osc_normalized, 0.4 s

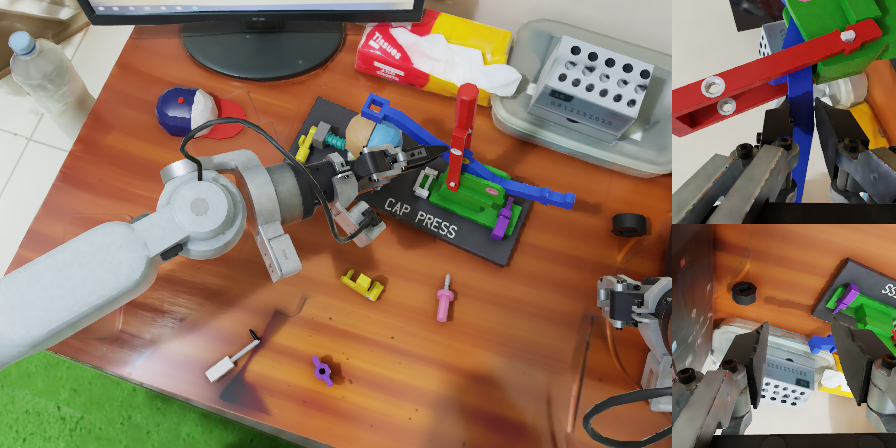R 461 -224 227, 41 2 -91, -30 95 -11, 38. L 582 -10 136, 63 -75 -21, 2 29 -96, 16. Camera 240 4 842, 29 10 -95, 32 -95 0

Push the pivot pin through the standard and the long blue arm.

[-0.015, 0.051, -0.057, -0.025, -0.029, -0.005, -0.07, -0.003, 0.003, -0.003, 0.000, 0.000, 0.000, 1.00]
